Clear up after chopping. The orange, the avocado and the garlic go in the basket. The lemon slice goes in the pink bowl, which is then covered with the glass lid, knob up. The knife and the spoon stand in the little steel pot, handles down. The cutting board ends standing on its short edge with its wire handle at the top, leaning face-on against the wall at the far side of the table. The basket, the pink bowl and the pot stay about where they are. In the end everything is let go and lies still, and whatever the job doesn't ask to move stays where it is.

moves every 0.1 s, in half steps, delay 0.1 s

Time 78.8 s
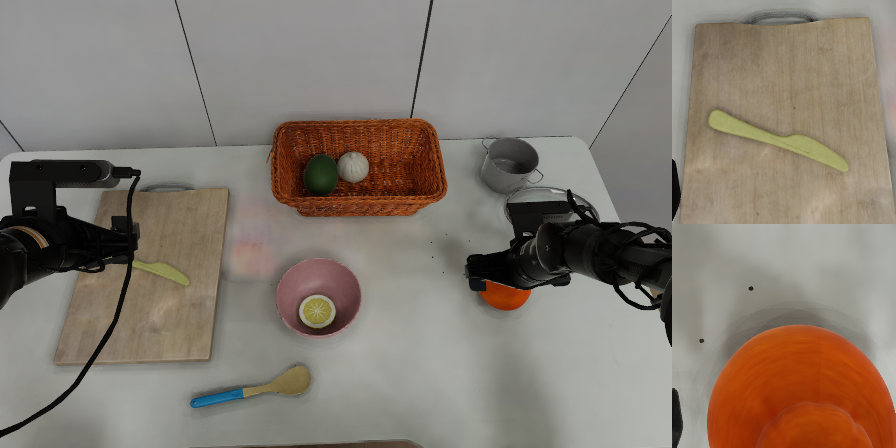C557 R570675341499595532600500504086 L424628334500574567600500499097

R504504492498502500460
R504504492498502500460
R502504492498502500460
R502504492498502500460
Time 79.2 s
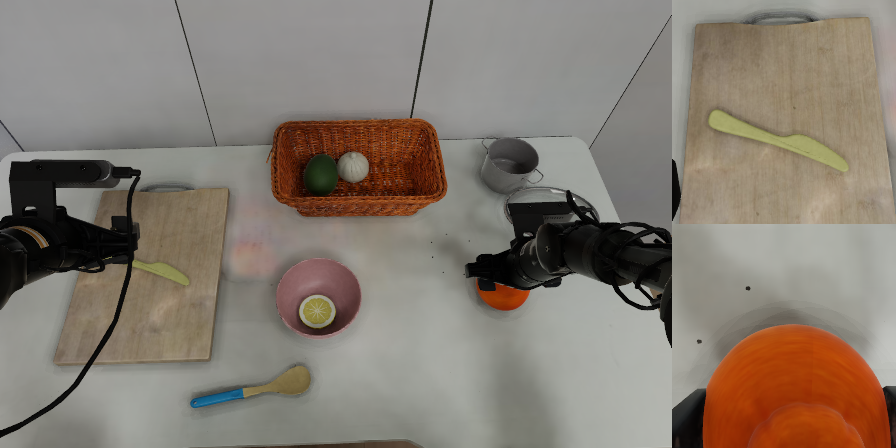C557 R571675341499595532600500503072 L424628334500574567600500499097

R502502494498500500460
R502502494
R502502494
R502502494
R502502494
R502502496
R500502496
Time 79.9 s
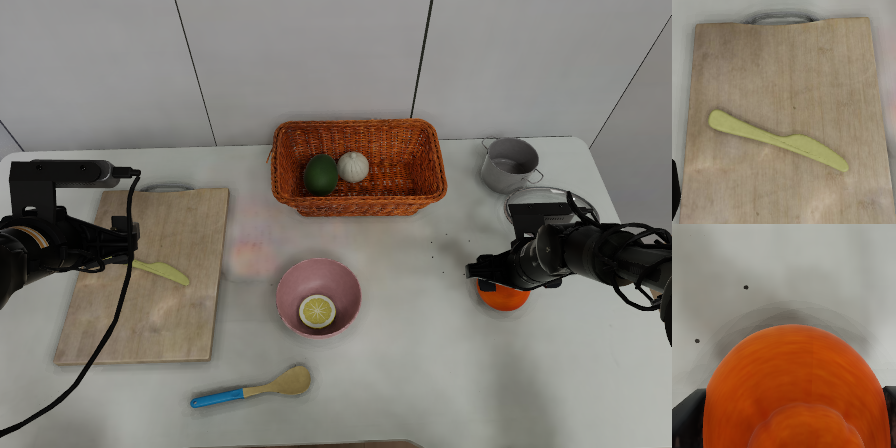C557 R571676341499595532600500503072 L424628334500574567600500499097

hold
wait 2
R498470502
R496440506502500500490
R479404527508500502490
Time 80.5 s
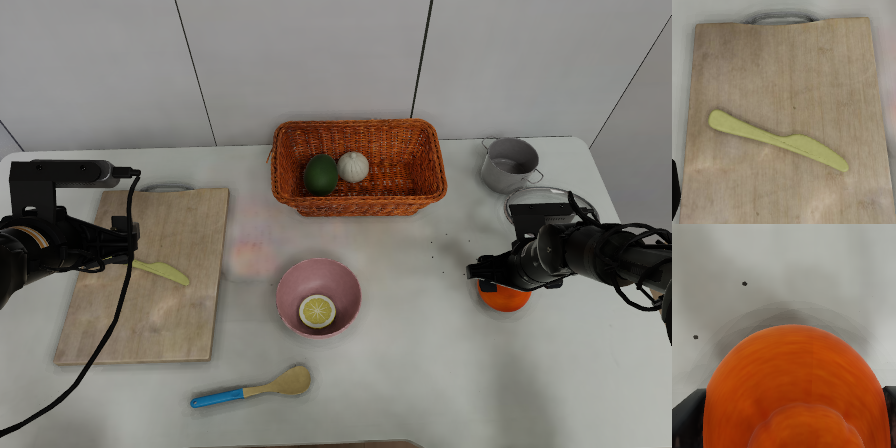C557 R571674338499596528600500503072 L424628334500574567600500499097

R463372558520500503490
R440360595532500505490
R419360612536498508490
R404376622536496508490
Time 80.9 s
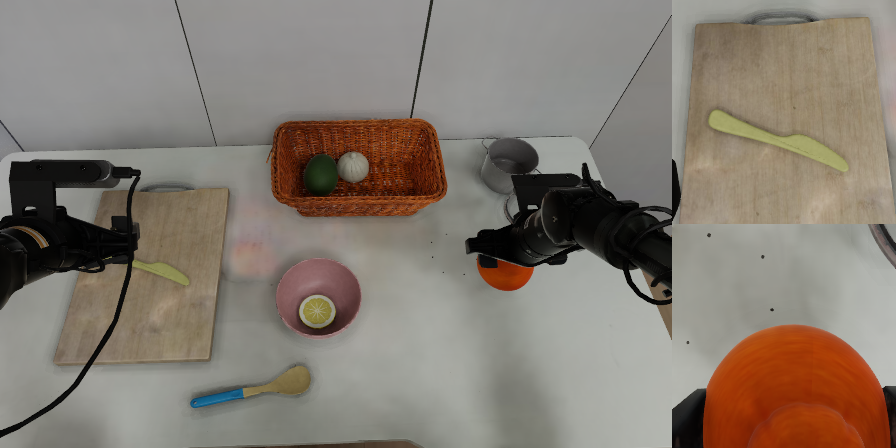C557 R565658348498593536600501503072 L424628334500574567600500499097

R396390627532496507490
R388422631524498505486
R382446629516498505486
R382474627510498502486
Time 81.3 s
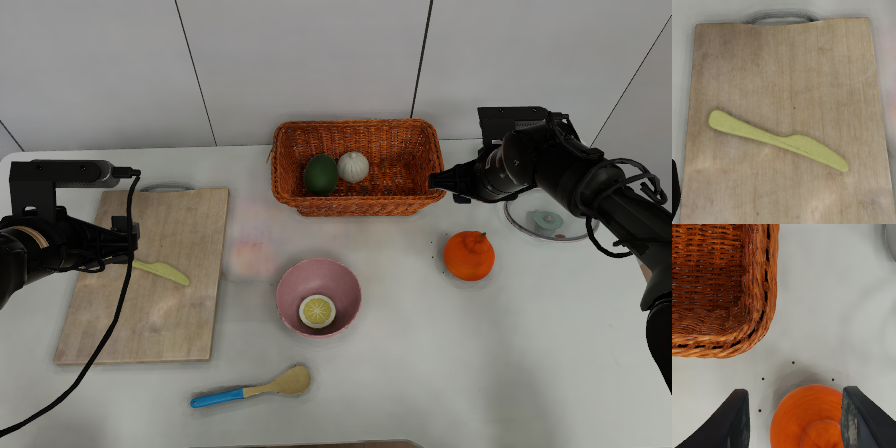C557 R549645368495588547600504504037 L424628334500574567600500499097

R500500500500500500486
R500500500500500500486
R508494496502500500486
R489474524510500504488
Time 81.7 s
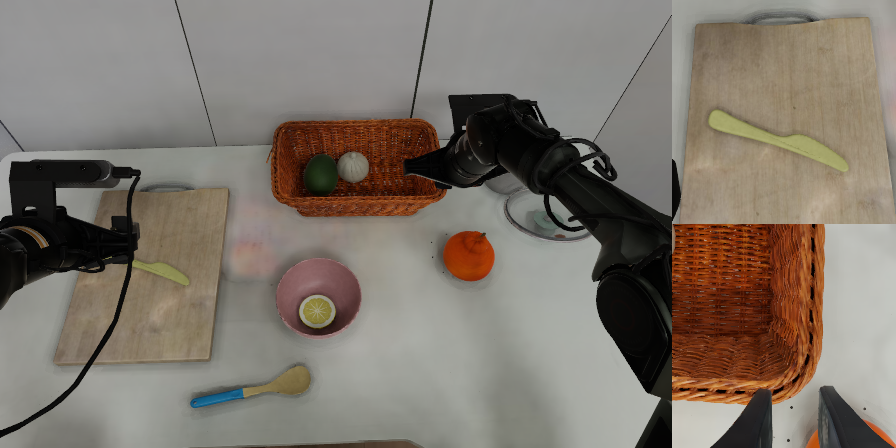C557 R546647371496590544600503504014 L424628334500574567600500499097

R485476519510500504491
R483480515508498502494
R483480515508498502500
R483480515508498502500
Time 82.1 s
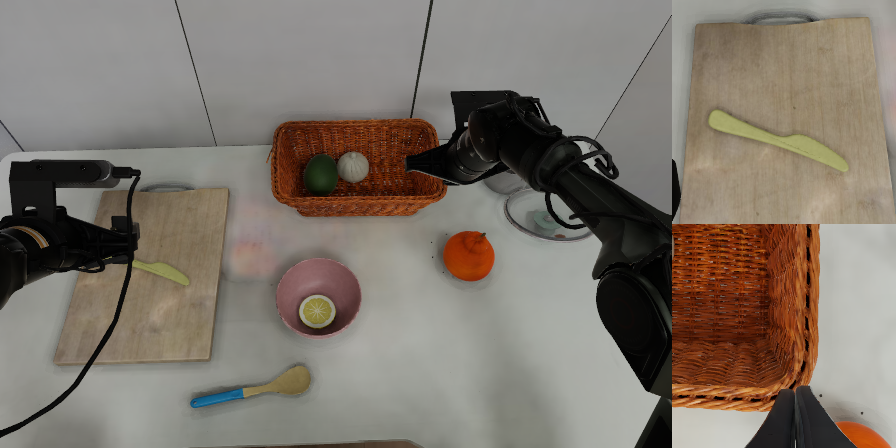C557 R546646372496589545600503504000 L424628334500574567600500499097

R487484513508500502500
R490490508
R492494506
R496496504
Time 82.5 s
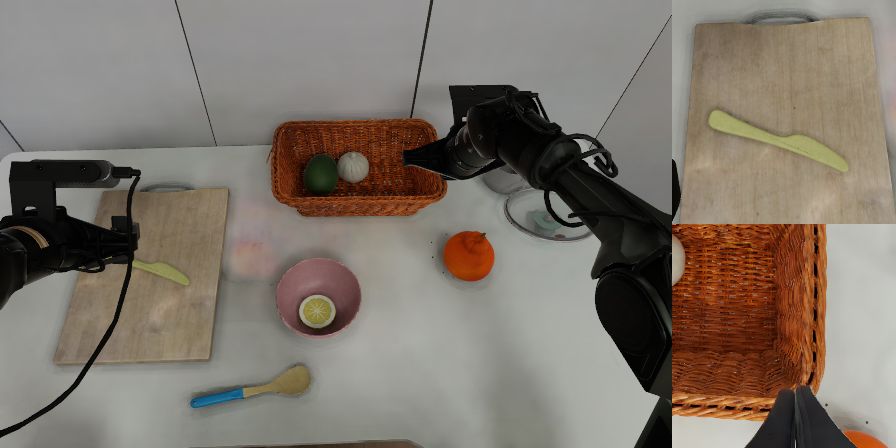C557 R545645373494588547600504504000 L424628334500574567600500499097

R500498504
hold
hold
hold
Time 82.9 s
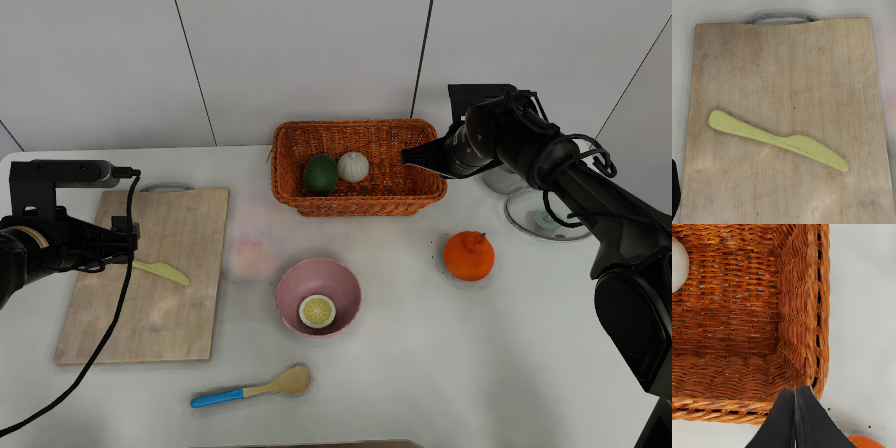C557 R544644374494588548600504504000 L424628334500574567600500499097

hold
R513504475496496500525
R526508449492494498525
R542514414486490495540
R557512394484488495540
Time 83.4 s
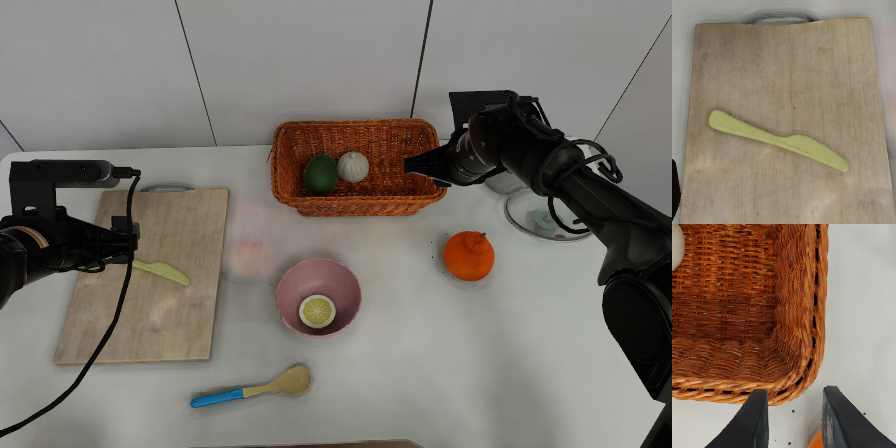C557 R547646367495590544600502508036 L424628334500574567600500499097

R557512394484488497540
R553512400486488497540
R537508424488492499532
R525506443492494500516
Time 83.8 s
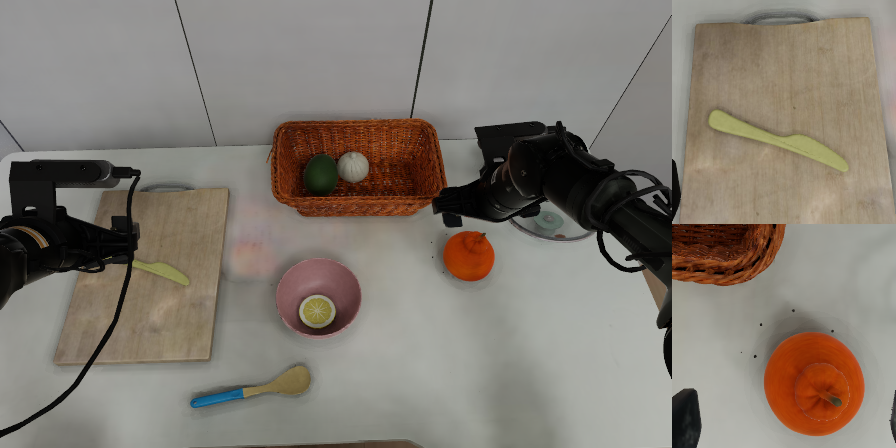C557 R555648351494593537599501514095 L424628334500574567600500499097

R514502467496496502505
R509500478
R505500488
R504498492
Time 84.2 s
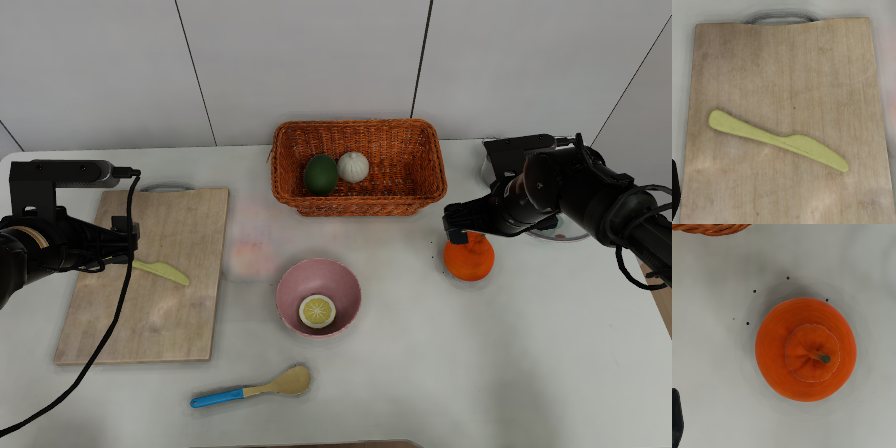C557 R557648348493593535599501516099 L424628334500574567600500499097

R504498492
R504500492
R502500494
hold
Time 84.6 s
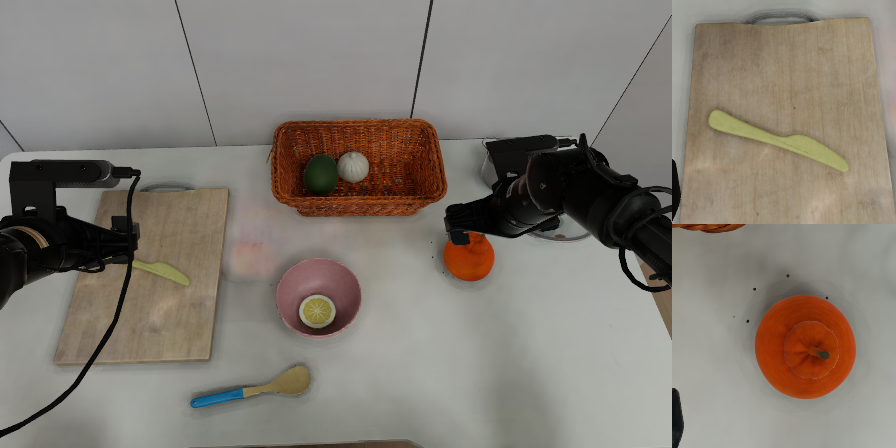C557 R557648347493593535599502516099 L424628334500574567600500499097

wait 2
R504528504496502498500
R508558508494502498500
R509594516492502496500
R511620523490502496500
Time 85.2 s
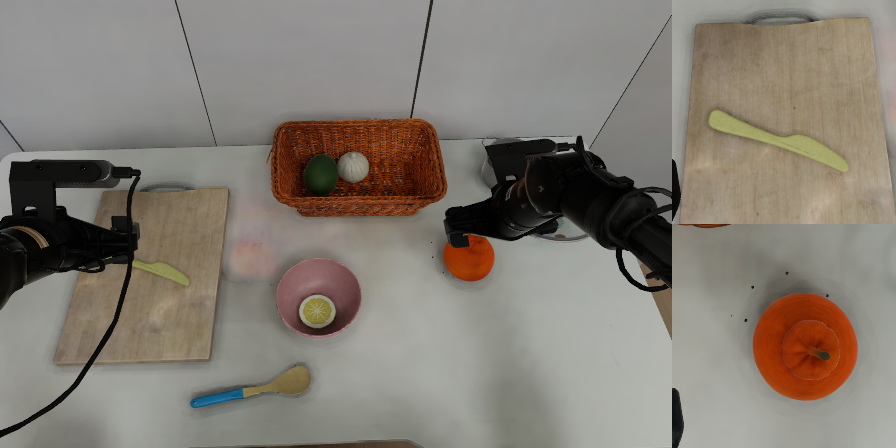C557 R558654348493594533599502515099 L424628334500574567600500499097

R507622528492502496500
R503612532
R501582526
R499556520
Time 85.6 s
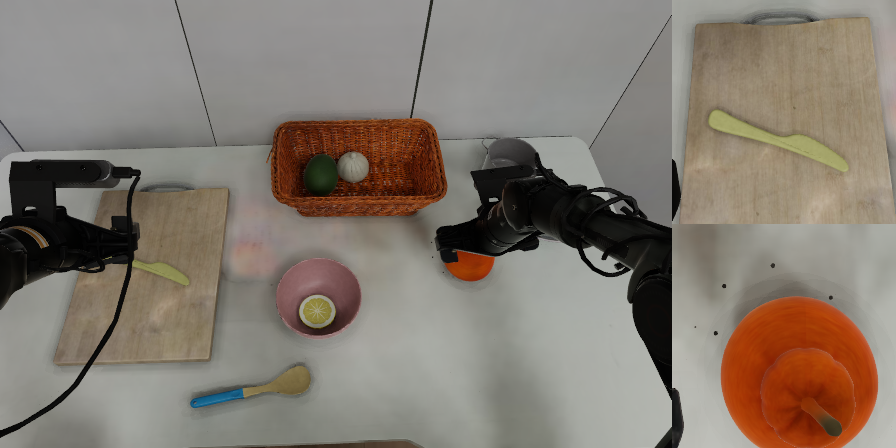C557 R558672352495595530599501515099 L424628334500574567600500499097

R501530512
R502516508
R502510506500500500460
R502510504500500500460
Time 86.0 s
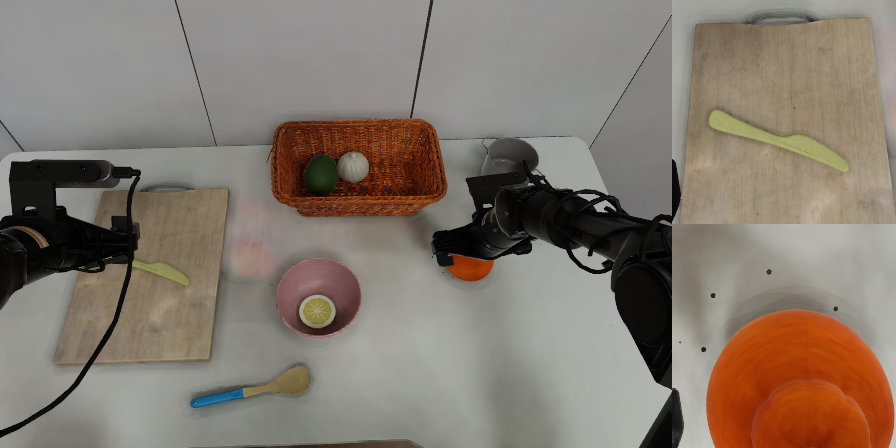C557 R558674353495595530599501514086 L424628334500574567600500499097

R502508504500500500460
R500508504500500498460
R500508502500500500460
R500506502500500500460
